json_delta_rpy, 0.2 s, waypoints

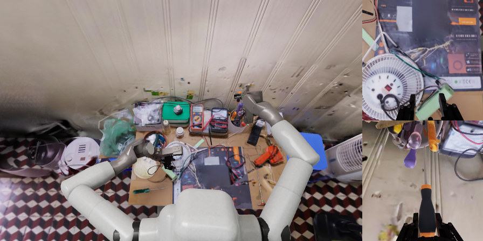R 688 -295 307, 61 -1 -79, -5 100 -6, 29. L 335 98 157, -9 -50 -86, -99 -1 11, 40. Camera 34 53 1361, 43 -1 -90, -3 -100 -1

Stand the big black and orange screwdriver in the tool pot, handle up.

{"right": {"position": {"x": 0.0, "y": 0.0, "z": -25.0}, "rotation": {"roll": 0.0, "pitch": 0.4, "yaw": 0.1}, "grip": 0.36}, "left": {"position": {"x": -0.2, "y": 0.3, "z": 0.7}, "rotation": {"roll": 0.0, "pitch": 0.1, "yaw": 0.0}, "grip": 0.59}}
